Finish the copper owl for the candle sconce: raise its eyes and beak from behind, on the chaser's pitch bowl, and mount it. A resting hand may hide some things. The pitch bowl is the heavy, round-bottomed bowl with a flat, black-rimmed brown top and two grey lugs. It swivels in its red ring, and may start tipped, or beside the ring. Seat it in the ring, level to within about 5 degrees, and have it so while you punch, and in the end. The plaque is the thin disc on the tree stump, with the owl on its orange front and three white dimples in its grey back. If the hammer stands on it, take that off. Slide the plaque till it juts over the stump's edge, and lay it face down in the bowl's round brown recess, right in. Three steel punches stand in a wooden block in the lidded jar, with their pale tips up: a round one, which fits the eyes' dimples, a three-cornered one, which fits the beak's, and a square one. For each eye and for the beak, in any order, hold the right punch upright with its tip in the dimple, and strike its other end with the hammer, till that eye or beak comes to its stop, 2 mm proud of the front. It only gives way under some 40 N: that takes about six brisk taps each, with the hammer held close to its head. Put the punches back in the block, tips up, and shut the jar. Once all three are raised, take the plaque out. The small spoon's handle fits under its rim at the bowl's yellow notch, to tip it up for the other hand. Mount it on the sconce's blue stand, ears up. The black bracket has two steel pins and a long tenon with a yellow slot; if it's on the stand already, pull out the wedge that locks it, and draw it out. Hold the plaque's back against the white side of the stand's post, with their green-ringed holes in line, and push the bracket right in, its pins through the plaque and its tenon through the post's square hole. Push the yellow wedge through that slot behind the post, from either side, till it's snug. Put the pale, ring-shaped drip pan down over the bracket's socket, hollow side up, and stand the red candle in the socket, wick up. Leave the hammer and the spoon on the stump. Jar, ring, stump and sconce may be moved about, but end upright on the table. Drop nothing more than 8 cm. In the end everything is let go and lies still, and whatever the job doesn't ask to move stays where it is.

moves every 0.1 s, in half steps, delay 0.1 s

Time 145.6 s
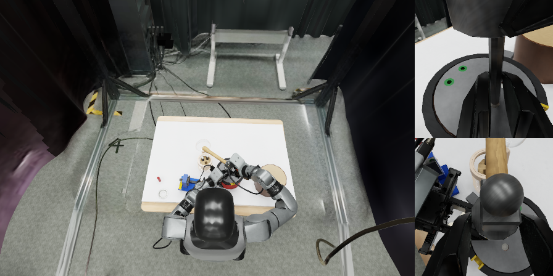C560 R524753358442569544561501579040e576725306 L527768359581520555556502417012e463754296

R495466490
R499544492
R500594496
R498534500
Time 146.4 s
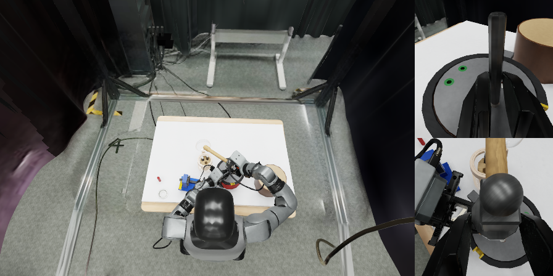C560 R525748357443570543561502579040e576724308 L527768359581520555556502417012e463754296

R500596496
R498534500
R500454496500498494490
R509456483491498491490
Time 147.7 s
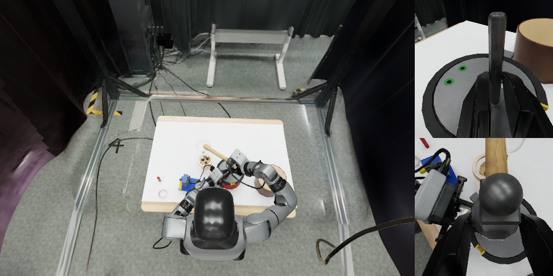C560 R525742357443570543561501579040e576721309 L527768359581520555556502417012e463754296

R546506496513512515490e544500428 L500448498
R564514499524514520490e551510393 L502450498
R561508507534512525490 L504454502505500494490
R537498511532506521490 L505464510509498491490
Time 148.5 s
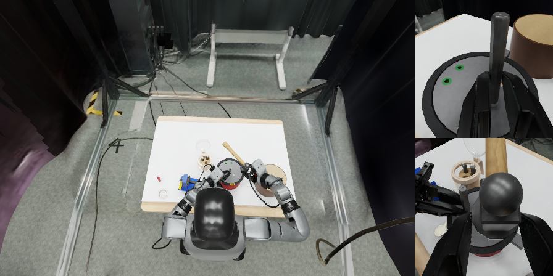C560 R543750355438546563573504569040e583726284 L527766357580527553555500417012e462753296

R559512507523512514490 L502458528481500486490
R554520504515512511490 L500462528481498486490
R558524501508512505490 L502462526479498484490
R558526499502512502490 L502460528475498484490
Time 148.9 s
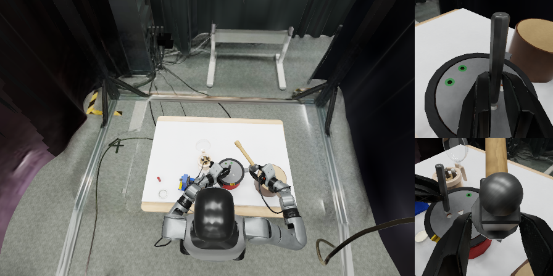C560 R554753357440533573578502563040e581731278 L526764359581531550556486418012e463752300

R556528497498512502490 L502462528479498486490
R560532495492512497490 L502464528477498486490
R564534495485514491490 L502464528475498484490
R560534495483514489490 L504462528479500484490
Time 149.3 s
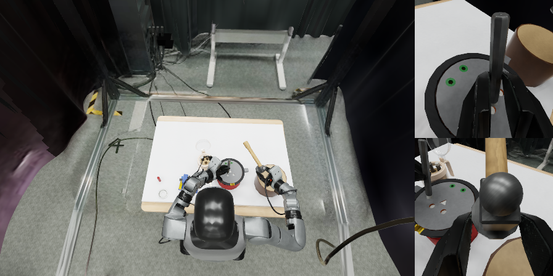C560 R563758357446535576582503557040e580731277 L526762362582535546556471422012e465751304

R562536497479514488490 L502464526477498484490
R566538497475514486490 L502464528475496484490
R562538495475514488490 L502464526479496486490
R561542491471514488490 L500466528475494486490
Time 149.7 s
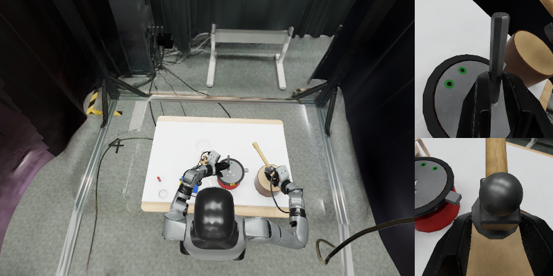C560 R574763357456548576587502549040e582729279 L526761365583539539555454430012e468748310

R567546490469516487490 L498466528471492484490
R553534492477512488490 L502464524481494486490
R543540488479510490490 L500468522479490486490
R535546489481508492490 L498468524475486486490
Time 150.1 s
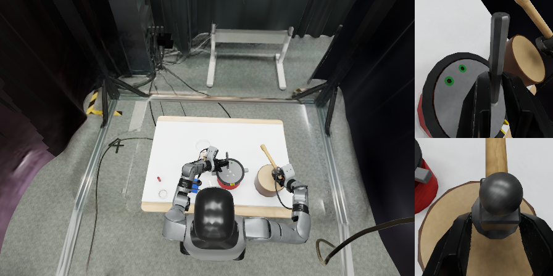C560 R584769357465560572591502542040e583727283 L525760368584543535555440442012e470744315

R527546492487506493490 L496466524469482485490
R515546489492502497490 L494468523469482485490
R503534490 L492470521469478485490
R502522496 L490472521469476487490
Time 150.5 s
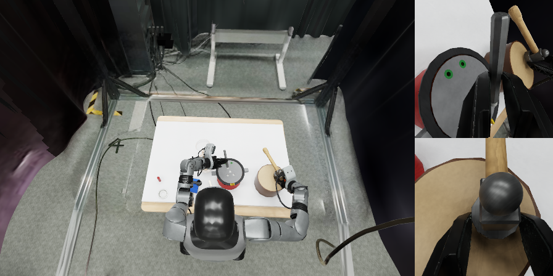C560 R588776356469565569592502539040e582729286 L523759370582546533557425465012e475741318

R502512496 L488474519469474489490
R502510494 L488476519469472489490
R501510492 L487478517469472489490e531480509
R499510492 L482480520469470491490e523480510
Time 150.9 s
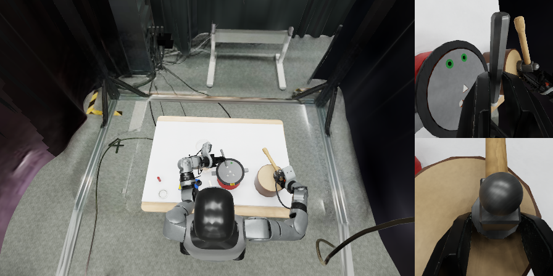C560 R588776357469564570592501539040e581730286 L521758370579550534557418489012e481739319

R499510492 L487476517469472489490
R499510490 L487474517469472489490
R499510490 L489478513467472489490
R499510490 L491480511467474491490
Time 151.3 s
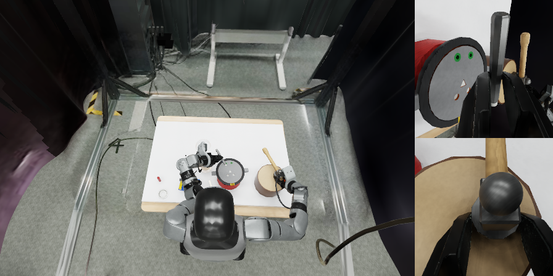C560 R588776357469564570592501540040e581730286 L517758372574557536553418520012e486735320

R499510490 L491480511469474492490
R499510490 L493482507471476492490e518486501
R499510490 L490480503471474494490e522490494
R499510492 L492474501471472494490
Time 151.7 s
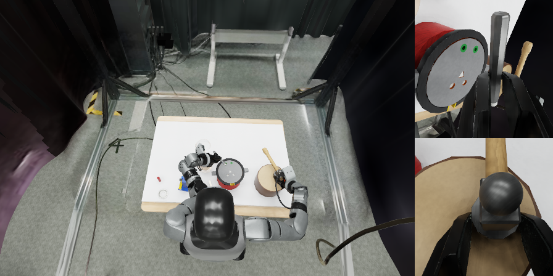C560 R588776357469565570592501540040e581730286 L514759371570563534547424544011e491731320

R499510492 L498470494476474500490
R499510492 L499470488480478502490
R499510492 L494478478480480506490
R499510492 L491494469475480508490
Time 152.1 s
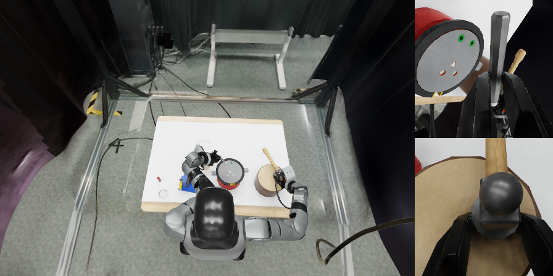C560 R588776357469565570592501540040e581730286 L515755369566566535541429557011e498725319

R499510492 L495492464477480510490
R499510492 L497486468481482510490
R499508492 L496482474487482509490
R499508492 L495482484491484507490
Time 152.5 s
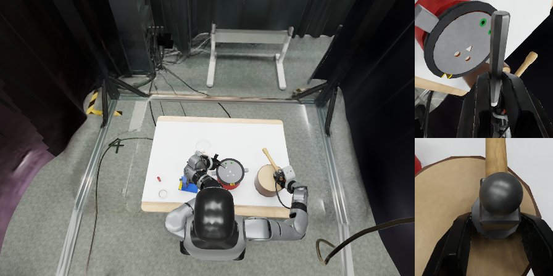C560 R588776357469565570592501540040e581730286 L515755362559575530539441571011e504717316

R499508492 L497480490495488506490
R502508494 L498478496496490504490
R502508494 L500476496496492504490
R502508494 L500476496498492504490
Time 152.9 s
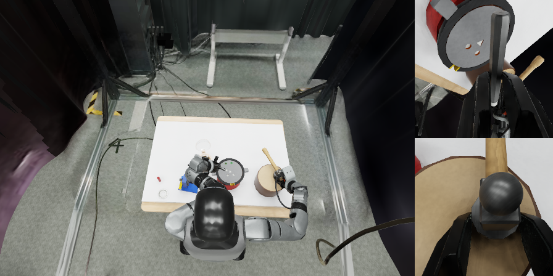C560 R588776357469565570592501540040e581730286 L514755358554579528536447577011e507714313

R502508494 L502476496498492504490
R502508494 L502480498500492504490
R502508494 L500480506502494502490e506478496
R500508494 L501480512504496500490e502480502
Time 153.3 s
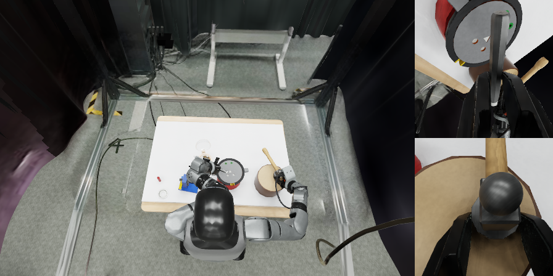C560 R588776357469565569592501540040e581729287 L514754355551582527535452580011e509712311

R502508494 L499480514506498500490
R500508494 L501484512506498500490
R500508494 L499480516508498499490
R500508494 L499480516508498499490
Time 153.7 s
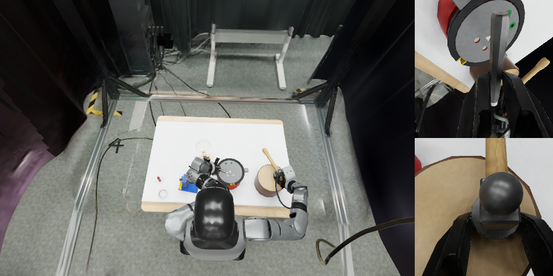C560 R588776357469565569592501540040e581729286 L514754355551582526535453581012e509711312

R499508492 L501478516508498499490
R499508492 L501480516508498499490
R500508494 L501480516508498499490
R502508494 L501478516508498499490
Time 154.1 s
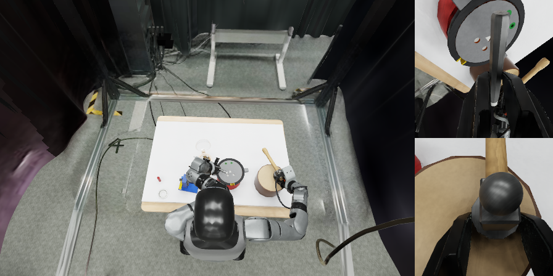C560 R588776357469565570592501540040e581729286 L514754355551582526535453581012e509711312

R502508494 L501480516508498499490
R502508494 L501480516508498499490
R500508494 L501478516508498501490
R502508494 L501478516508498501490
R502508494 L499478516508498499490
R502508494 L499478518510498499490
R502508494 L501478518510498499490
R500508494 L501478516508498499490
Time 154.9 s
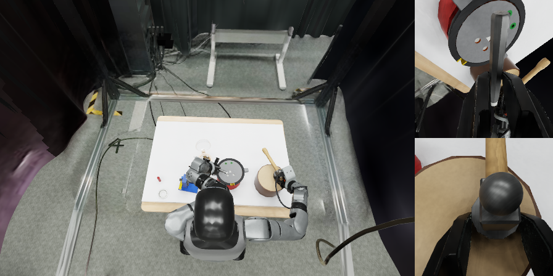C560 R588776357469565569592501540040e581729287 L514754355551582526535453581012e509711312

R500506494 L501478516508498499490
R500508494 L501478518508496499490
R500506494 L501476518508496499490
R500506494 L501476518510498499490
R500506494 L501476518510498499490
R500506494 L501476518510498499490
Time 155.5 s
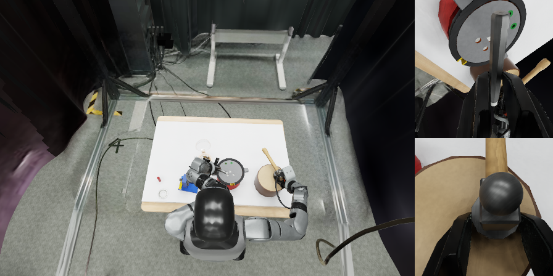C560 R588776357469565570592501540040e581729286 L514754355551582525535453581012e509711312

R500506494 L501476518510498499490
R500506494e512474503 L501476518510498499490
R500506494e521448512 L501476518510498499490
R498508494e520440520 L501476518510498499490
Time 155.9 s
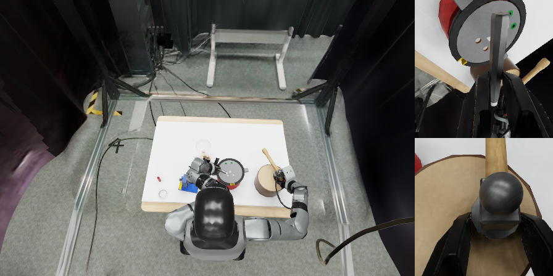C560 R588776356469566568591500541040e583726287 L514754354551582525535453581012e509710312

R500506496 L501476518510498499490
R500508496 L501482514508498499490
R500508496 L501488508
R500508496 L500494504
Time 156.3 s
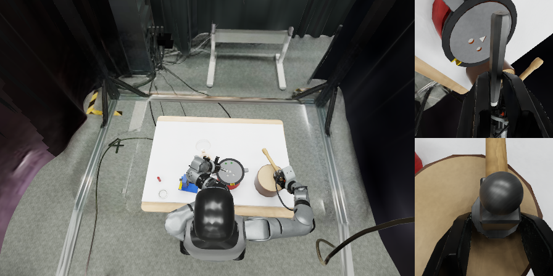C560 R588776356469565569591501541040e585720289 L514752356551581529534450580012e509710312

R500508496 L500496504
R500508496 L500496502
R500508496 L500496502
R500508496
R500508496
R500508496
R500508496e503478516
R500508496e503458536
R502506494e498450548
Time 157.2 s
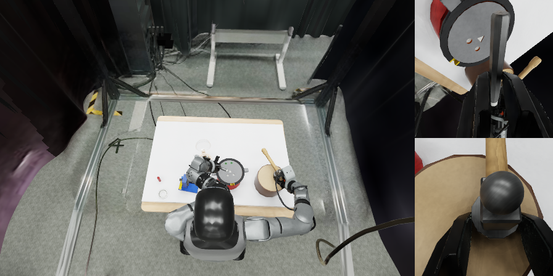C560 R587776357468566568591501541040e585719291 L514752357551581529534450579012e509710312

R507512485498506502490
R517512483496508500490
R515510485496506498490
R511508489496504498490
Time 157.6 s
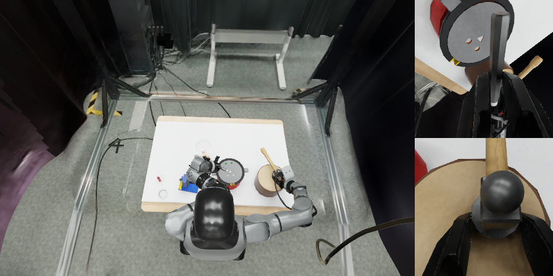C560 R586776357467564569591503541040e584714297 L514752357551581529534450579012e509710311

R511506491
R509506493
R509506491
R509506491
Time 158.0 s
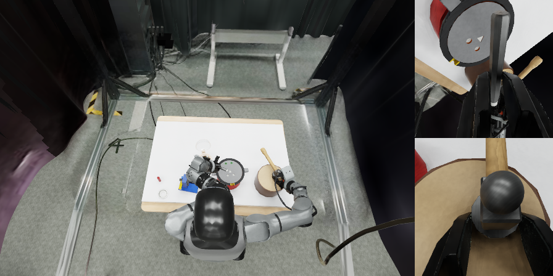C560 R586776357467564569591503541040e584714297 L514752357551581529534450579012e509710311

R509506491
R509506493
R509506493
R509506493
R509506493
R509506493
R509506493
R509506493e494486525
R509506493e484478549
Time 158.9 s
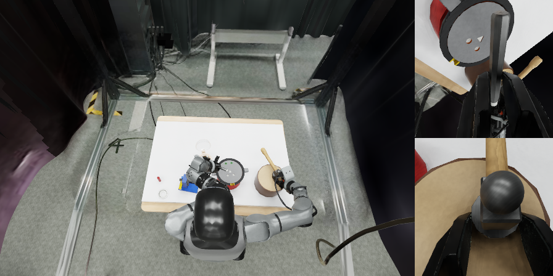C560 R586776357467565569591503541040e584713298 L514752357551581529534450579012e509710311

R511506491
R511508487
R511508485
R503506494
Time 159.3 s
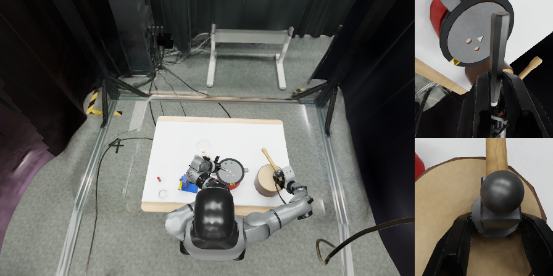C560 R587776356468564569592502540040e582711303 L514752357551581529534450579012e509710312

R502504496
R502504496
R502504496
R502504496
R500502498498500500518 L507496515510518505490
R498500500500500500518 L513490531521534508490
R498498500500500500516 L520488543527548512490
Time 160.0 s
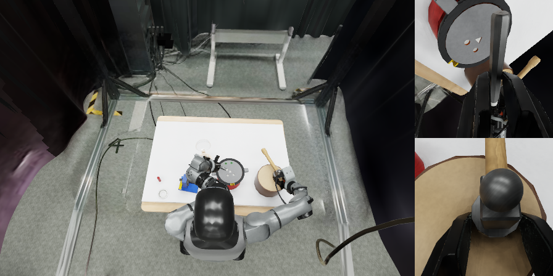C560 R587776356467564569591503540054e582711303 L514751359552580530540446574011e508711314

L522486542529552514490
L525484540531554513490
Re505504486 L525482540531554513490
R509478483e513482467 L529478540533554509490
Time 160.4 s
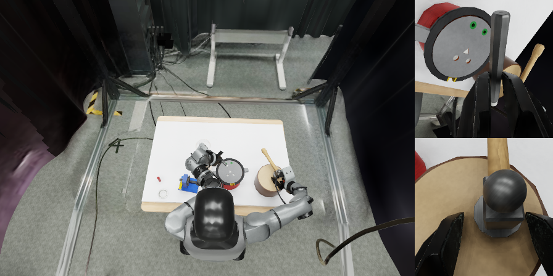C560 R587776356468564570592503539056e583709301 L517749367555579527563440549011e501714320

R513456467 L529480534533554509490
R505440461502494502500 L528484520530552502490
R496430472510492503500 L525488508528552498490
R469438485530482494491 L522488494527550488490
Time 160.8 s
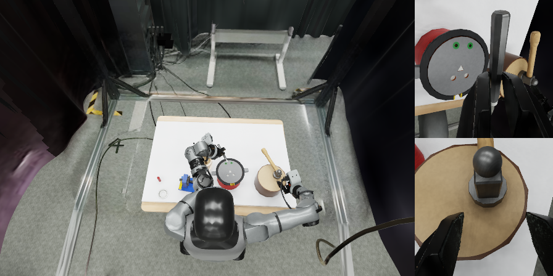C560 R592770348471567568593503537057e585705295 L519747372558577526574437521011e492719325

R442444499551472486491 L519492482527550484490
R419448511567462482485 L521494462524550472490
R415442517573462480489 L516492453523548466490
R409442518575460480484 L513490443521548460490
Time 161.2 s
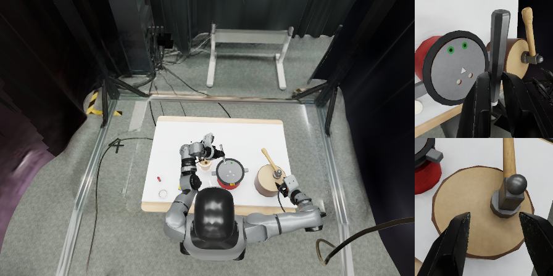C560 R584764346466552578586484548042e586703291 L519749370571568519570429491011e478725328

R407442512575458480489 L511488439521546458490
R412442507575458480494 L509488441521542458490
R412440505575458480500 L504490448519536460490
R412442505573460480500 L491486463521526458490
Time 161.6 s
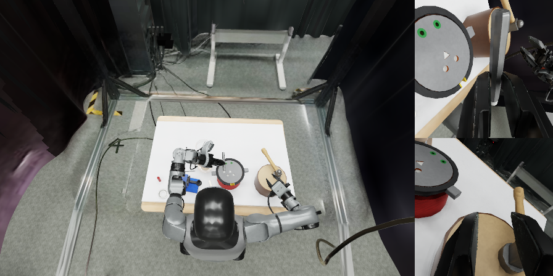C560 R568756348452519585569448551030e586710293 L519750357589546501544416467011e463732324

R414444505573460480500 L480482476520516452490
R414446505572460478500 L476476496520500450490e441520465
R416448505572462478500 L471464516516484451490e453522462
R418448505572464478500 L476458526512478457490
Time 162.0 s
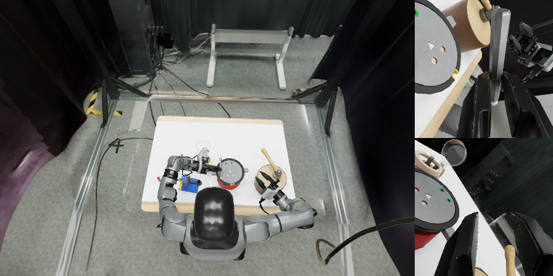C560 R556749348436497577551424540030e585714295 L515751354596528499525412461012e455736320

R416450503571462480500 L482456526511482463490
R420456503569464480500 L484460525510486477490
R422466500566468478500 L488466521509490485490
R414492501570472476500 L489472517507492491490
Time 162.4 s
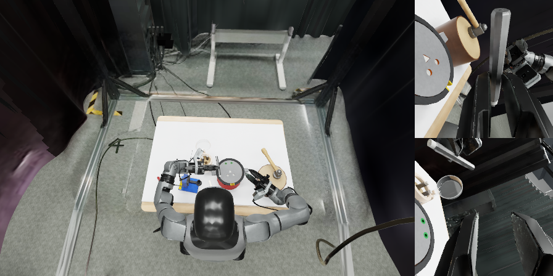C560 R541743349418478554532406510030e581719300 L513749355599514506515409460012e452738316

R400510502576472472500 L491474517507492491490
R404530504572478472500 L491474515507494491490
R420536507566486472500 L491474515507494491490
R436528505549490480500 L491476515507494491490
